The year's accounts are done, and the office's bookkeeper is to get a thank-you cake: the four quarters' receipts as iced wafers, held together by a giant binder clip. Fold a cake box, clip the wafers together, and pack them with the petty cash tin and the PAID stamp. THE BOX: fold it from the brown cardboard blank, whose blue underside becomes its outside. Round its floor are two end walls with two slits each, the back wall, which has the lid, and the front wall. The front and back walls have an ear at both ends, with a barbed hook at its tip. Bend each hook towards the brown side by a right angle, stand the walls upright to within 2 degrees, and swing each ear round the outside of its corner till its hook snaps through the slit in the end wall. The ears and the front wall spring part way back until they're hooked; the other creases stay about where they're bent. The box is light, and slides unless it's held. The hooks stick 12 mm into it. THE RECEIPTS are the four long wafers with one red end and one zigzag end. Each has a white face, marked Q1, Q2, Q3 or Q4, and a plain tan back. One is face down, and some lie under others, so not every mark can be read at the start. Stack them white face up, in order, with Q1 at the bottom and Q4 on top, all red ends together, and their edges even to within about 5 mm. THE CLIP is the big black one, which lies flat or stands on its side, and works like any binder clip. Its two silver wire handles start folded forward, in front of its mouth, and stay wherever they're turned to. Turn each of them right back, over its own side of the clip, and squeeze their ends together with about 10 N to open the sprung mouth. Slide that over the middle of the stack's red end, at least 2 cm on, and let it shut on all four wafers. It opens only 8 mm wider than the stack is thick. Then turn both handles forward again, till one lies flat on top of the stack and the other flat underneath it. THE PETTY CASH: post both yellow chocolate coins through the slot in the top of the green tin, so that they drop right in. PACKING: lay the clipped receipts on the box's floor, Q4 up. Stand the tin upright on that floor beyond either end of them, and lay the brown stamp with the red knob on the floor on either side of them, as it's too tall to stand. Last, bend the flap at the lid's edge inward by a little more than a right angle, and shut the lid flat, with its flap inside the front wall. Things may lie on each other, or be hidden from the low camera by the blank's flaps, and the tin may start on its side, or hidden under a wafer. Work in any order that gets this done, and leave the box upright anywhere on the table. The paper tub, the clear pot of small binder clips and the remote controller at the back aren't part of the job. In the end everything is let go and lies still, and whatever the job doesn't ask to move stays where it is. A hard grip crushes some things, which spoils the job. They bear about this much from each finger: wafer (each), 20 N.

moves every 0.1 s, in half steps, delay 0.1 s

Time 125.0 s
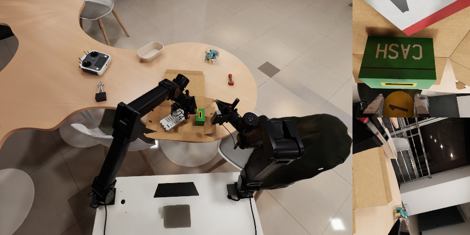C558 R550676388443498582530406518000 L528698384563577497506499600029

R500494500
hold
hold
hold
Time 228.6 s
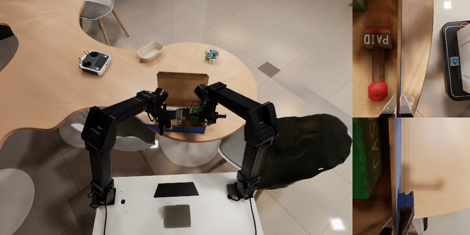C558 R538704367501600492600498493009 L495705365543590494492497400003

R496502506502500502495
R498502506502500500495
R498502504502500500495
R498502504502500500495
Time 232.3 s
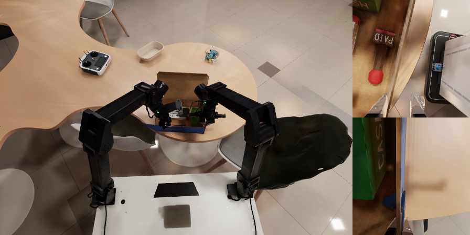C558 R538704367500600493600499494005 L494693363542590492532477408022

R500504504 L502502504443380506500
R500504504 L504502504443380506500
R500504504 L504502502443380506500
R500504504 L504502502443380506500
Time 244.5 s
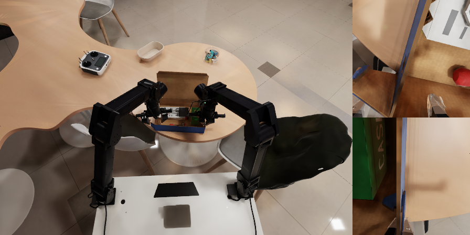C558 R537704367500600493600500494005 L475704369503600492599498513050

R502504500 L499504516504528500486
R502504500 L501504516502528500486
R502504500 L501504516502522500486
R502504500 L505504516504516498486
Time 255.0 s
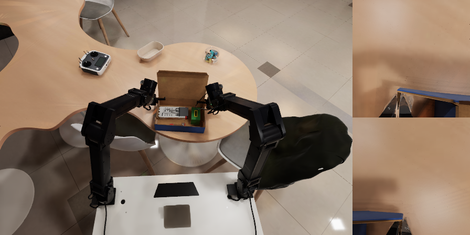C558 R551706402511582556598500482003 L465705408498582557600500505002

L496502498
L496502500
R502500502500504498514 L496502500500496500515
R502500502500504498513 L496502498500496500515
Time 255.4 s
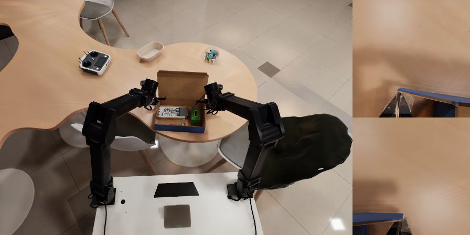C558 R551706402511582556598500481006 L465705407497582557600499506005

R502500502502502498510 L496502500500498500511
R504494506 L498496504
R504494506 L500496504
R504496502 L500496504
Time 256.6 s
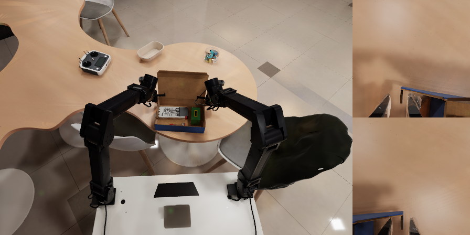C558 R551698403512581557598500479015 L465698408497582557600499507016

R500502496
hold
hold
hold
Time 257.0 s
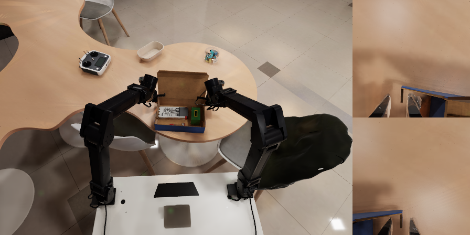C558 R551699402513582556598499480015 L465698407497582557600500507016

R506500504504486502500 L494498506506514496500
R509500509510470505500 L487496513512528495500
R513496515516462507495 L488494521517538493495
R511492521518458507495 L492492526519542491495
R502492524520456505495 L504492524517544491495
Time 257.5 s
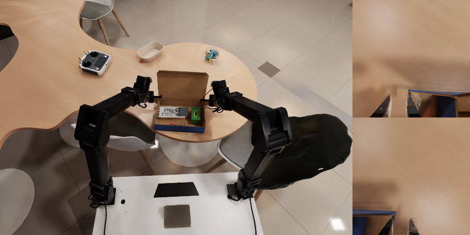C558 R554700403498579562600504498011 L462699409511578561599496488012

R498492526520456505500 L510492527517544491500
R492492526520456505500 L516494527519544491500
R486490527520456507500 L520498526519546491500
R482496525518456505500 L523504522517546493500
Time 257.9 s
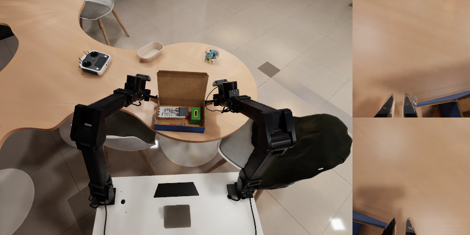C558 R555699408479571567597506523009 L462698414530571564593493464009

R482498523518456505500 L525502520517544493500
R480498523518456505500 L527496520517544491500
R478494523520456507500 L527492520517544491500
R476492522520456507495 L527494520517546491495
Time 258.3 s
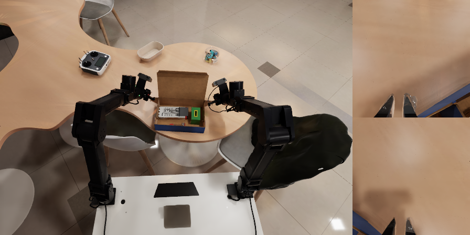C558 R553700412460565565588506547009 L465698417548564559581493442009

R478492521520456507495 L527496518517546491495
R478492521520456507495 L525498516517546489500
R479492519518456507500 L525498512517544489500
R479494517518456507500 L525500510517544491500
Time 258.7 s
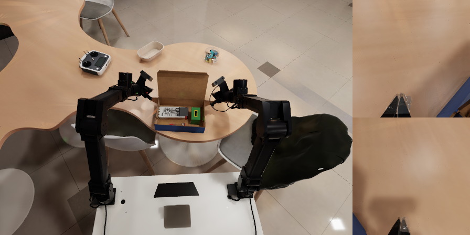C558 R550699416442556559573504568000 L468698422566556551563496423000

R479496513518456507500 L525498510515544491500
R482512503512470505504 L522512502509530493500
R482524495506484502500 L517526491504516494500
R484530493502494502500 L515534489502508496500
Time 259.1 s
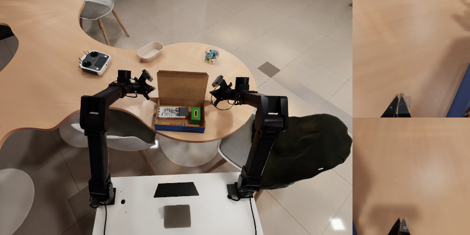C558 R548701418432551552561500579000 L471700423575551542550500413000

R484532493 L515534491502506496500
R500520474 L496522468500506496500
R515506453 L480508444
R515494457 L482494449502506496500
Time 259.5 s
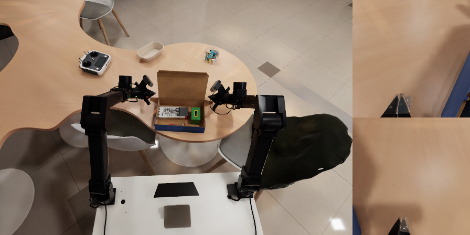C558 R548707412432553550560502580000 L470707417575553540548497413000

R507486460506496504500 L487482459508504497500
R497490454504496504500 L495490454506504496500
R487490451504496504500 L506492450502506496500
R481490457504496504500 L515492453502506496500
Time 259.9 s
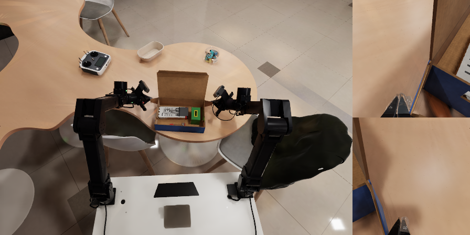C558 R550706405432552552561501579000 L467705409575552542549499413000

R472492464504496504500 L523492460502506496500
R470494470 L527494466502504496500
R475494482 L528494476
R479494488 L523494484
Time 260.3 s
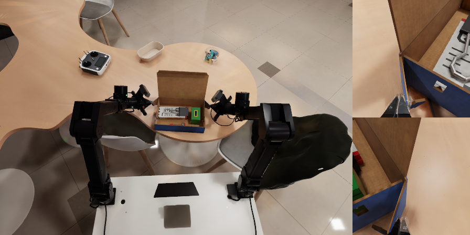C558 R546706399431551552560500580000 L469705403575552542548500412000

R480494493 L521494487
R480494493 L521494487
R478494492 L523494490500504496500
R476494492 L525494490500504494500
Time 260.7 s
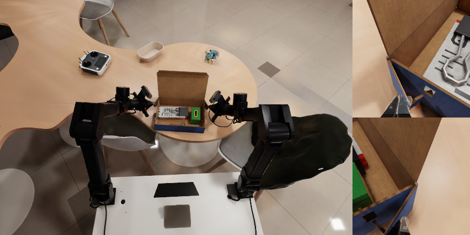C558 R544706398432551552561500579000 L471705402574552542549501413000

R480494495 L521494491500504494500
R482494495 L521494491500506496500
R482494495 L521494489500506496500
R478494492 L525494488500506496500
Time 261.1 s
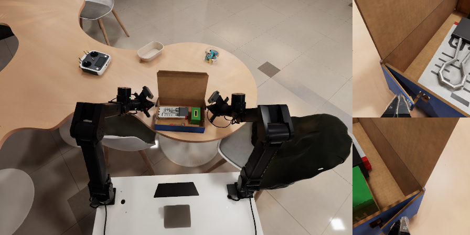C558 R542706398432551552561500579000 L473705401575552542549501413000

R477494490502494504500 L525494488500504496500
R477494490500494504500 L523494488500506494500
R477492490500492504500 L521494487500508494500
R479492490500490506500 L521494487500508494500
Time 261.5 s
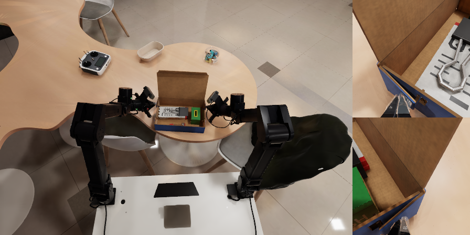C558 R542706398434552554563499578000 L473705401573552544551501414000

R479492488500490506500 L521494487500508494500
R477492488502490506500 L521494487500508494500
R477492488502490506500 L521494487500510494500
R479492490502490506500 L521494487500510494500
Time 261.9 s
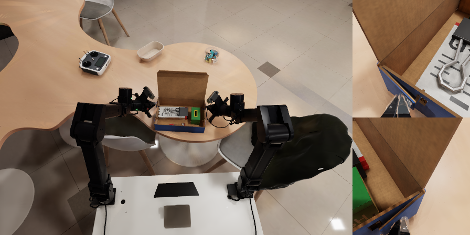C558 R542706398434552554563499578000 L473705401573552544551502414000

R481492491500490506500 L521494487500510494500
R481492491500490506500 L519494487498508494500
R483494491500492506500 L519494489498508494500
R490494495502494504500 L508496495500506496500
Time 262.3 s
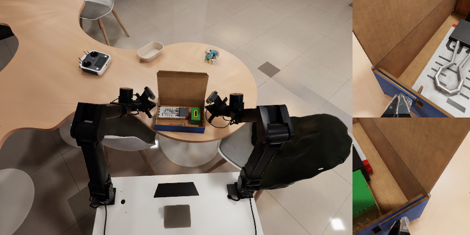C558 R540706397433552553561499579000 L475705401574551543549501413000

R490494495502494504500 L508496495500506496500
R490494495502494504500 L508494495500504496500
R490494495502494504500 L509496493498504496500
R490494495502494504500 L508496495500504496500
R490494495502494506500 L508496495500506496500
R490494495502494506500 L508496495500506496500
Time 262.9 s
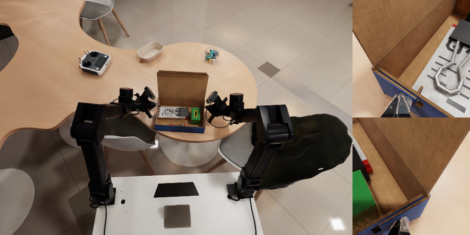C558 R540706397433552553561499579000 L475705401574551543550501413000

R490494495502494504500 L509496493498506496500
R490494495502494504500 L509496493498504496500
R490494495500494504500 L508496495498504496500
R494494496500494504500 L506496496500504496500
R496494498500494504500 L502496498500506496500
R500494498500496504500 L500496500500506496500
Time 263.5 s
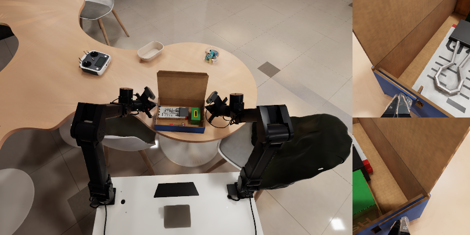C558 R540706397432552552561500579000 L475705400575551543549501413000

R502494502 L496496502
R506494504 L492496503
R510494507 L489496507
R526496506 L473496508
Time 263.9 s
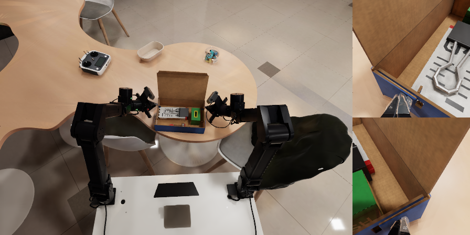C558 R541705397430551550559501581000 L475705400577550540547499412000

R540498507 L457498511
R539458509504516498500 L436478499502494504540
R537420513504536496500 L414462492501488508540
R527394520504548494500 L405450485501488510540
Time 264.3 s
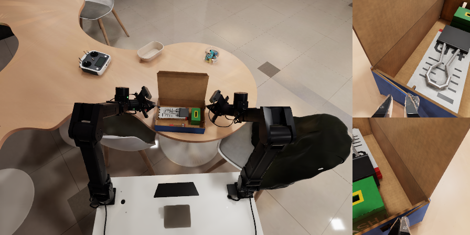C558 R541695395427544552558501582000 L471698397582545536541498409033

R524402526498554494500 L399456487499486512540
R514412531496556496500 L401462483497486512540
R503412538498558496500 L403458481497486512527
R501428540498554496500 L428480493497488512511
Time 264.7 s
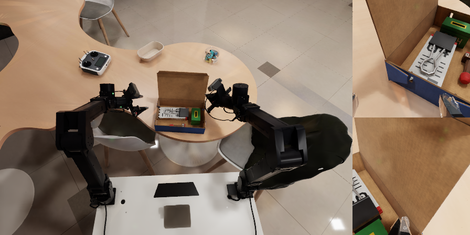C558 R534674397438542566573500569000 L458686392582545537542498409085

R509440541498552496500 L454504503497488514500
R513448539498550496500 L465520510497488514500
R513446539500548496500 L467518512497486514500
R511440539502548496500 L465518512497486514500
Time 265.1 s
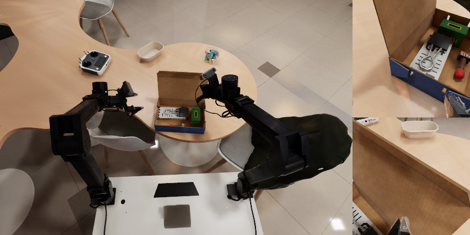C558 R527661400448541575582501557000 L456684391582545537542498409087

R513442541502548496500 L465518514497486514500
R511448539500550496500 L473516510497488512500
R513452539500550496500 L479510509499492508500
R515456537502546496500 L488506505500496504500
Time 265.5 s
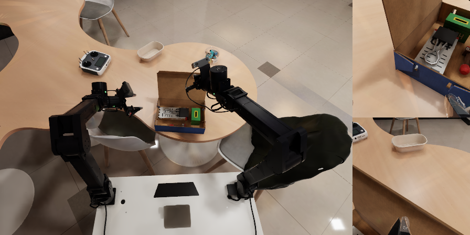C558 R518649403458540582590502545000 L453686392578549539546499411087

R528470534502540494500 L494502504
R528494534502538494500 L498502502
R526510534502538494500
R524514532502536496500
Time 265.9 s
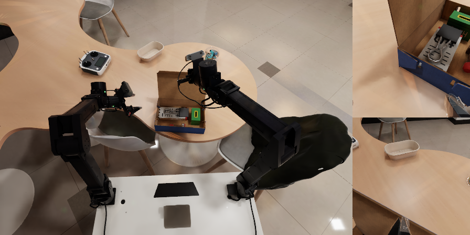C558 R514647406466540585593502536000 L453686392577549540547499411087

R530504532504534496500
R534496532506532496500
R536498531506532496500
R536500529506530496500
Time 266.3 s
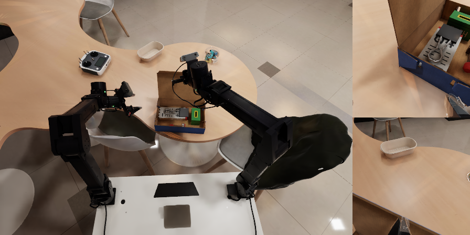C558 R510649407470540587595502531000 L453686392577549540547499411087

R536498529506530496500
R536496529506530496500
R540496527506530494500
R544494523506528494500
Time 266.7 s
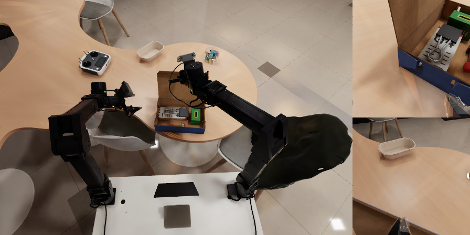C558 R508650408473540588596503528000 L453687392577549540547499411087

R548494524506526494500
R549492522506524496500
R549492522506524496500
R549494522504524494500
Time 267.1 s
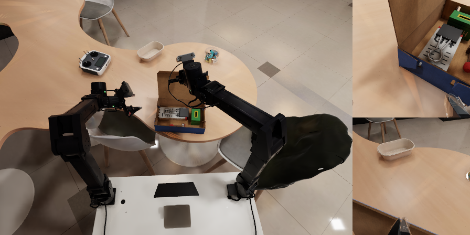C558 R508649409474539589596503527000 L453687392577549540547499411087

R541496517504522494500
R529496512502516496500
R518498505502510498500
R510500503
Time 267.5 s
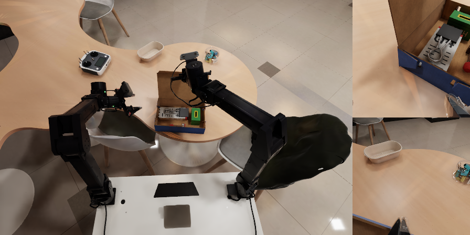C558 R513648411482538591598500519000 L453687392577549540547499411087

R506500502
R504502500
hold
hold
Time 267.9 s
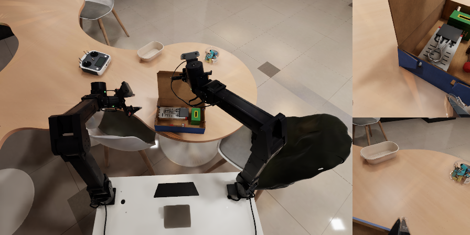C558 R514649411484538591598500517000 L453687392577549540547499411087

hold
hold
R503504512
R504510524
R501520520
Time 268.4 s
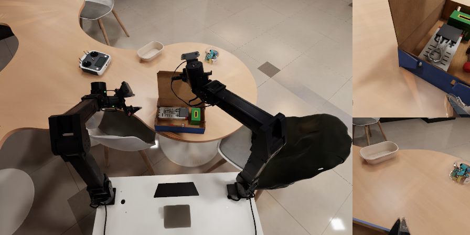C558 R515650413485537592599500516000 L453687392577549540547499411087

R495524508
R492518499
R492514499
R492512495
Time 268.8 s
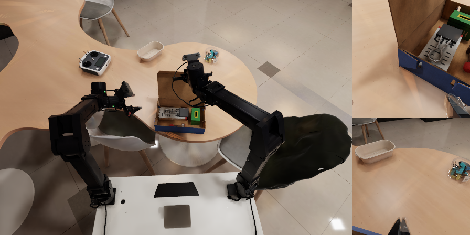C558 R515653414485537592599501515000 L453687392577549540547499411087

R492516493
R491522487
R491528481494496496500
R492532477492496495500
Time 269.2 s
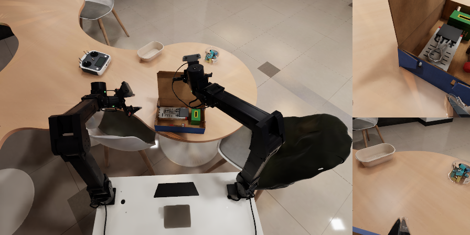C558 R515653413486534593599501515000 L453687392577549540547499411087

R491532479492496495500
R491532481494496496500
R491528485494496496500
R493524485494494498500
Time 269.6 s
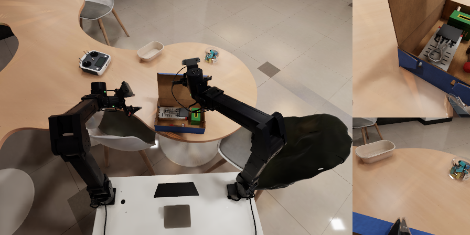C558 R515656411486535593599500515000 L453687392577549540547499411087

R493522483494494498500
R493520485494496498500
R493516489
R495512492
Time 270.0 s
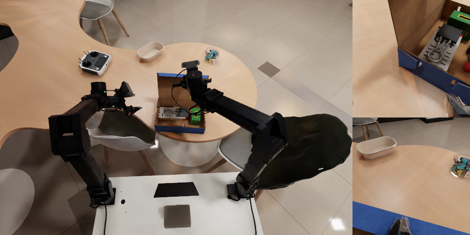C558 R515657409485536592599500516000 L453687392577549540547499411087

R494512494
R494512494
R494510494
R494510494
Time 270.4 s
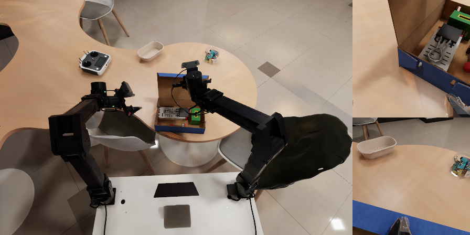C558 R515658409485536592599500516000 L453687392577549540547499411087

R496508496
R498506498
R498506498
R500506498
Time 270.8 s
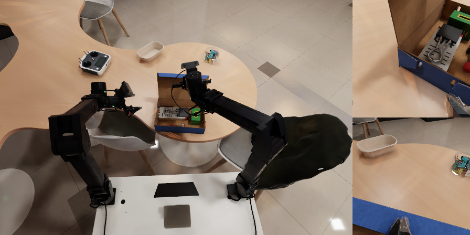C558 R514658409485537592599500516000 L453687392577549540547499411087

R500506498
R500504500
hold
hold
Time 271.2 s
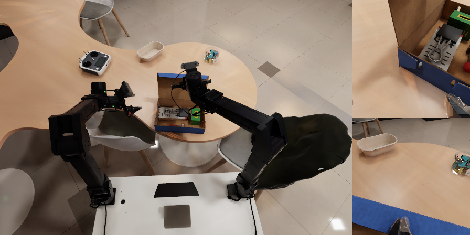C558 R514658409485537592599500516000 L453687392577549540547499411087

hold
hold
R500498500
R500496500
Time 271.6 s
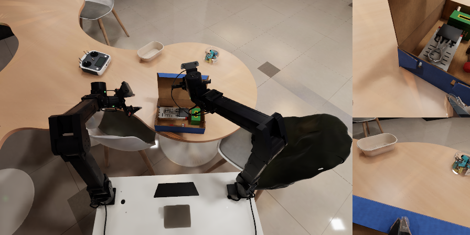C558 R514659408485538591599499516000 L453687392577549540547499411087

R500494500
R500492502
R500490502
R501482514488500499500
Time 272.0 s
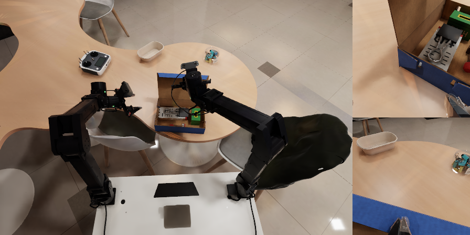C558 R514659408485539591599499516000 L453687392577549540547499411087

R502472528472500496500
R505484544464500495500
R510504553460502493500
R507532545458502493500
